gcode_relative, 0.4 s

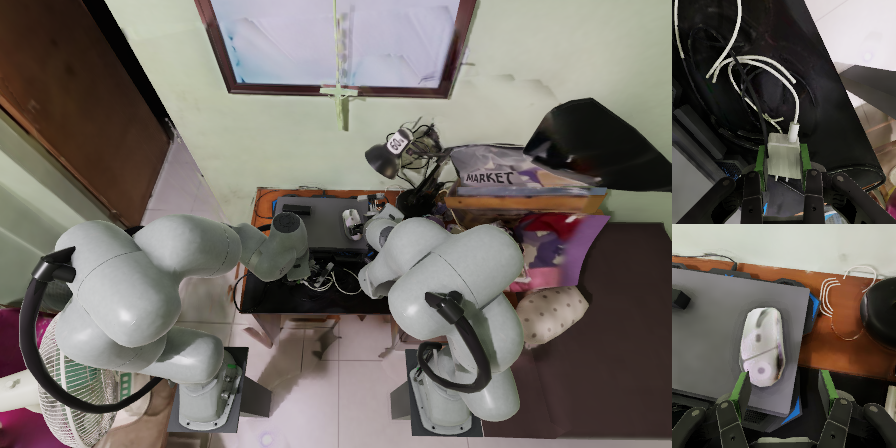R 462 -130 136, 60 12 -79, 19 -98 -1, 73. L 294 92 87, 0 -1 -100, -87 49 0, 35. Camera -153 -41 1170, 51 1 -86, 2 -100 -1

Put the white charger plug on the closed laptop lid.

T2 G91 G1 X0.1 Y-0.1 Z-0.1 A0.0 B0.0 C0.0 S0.5
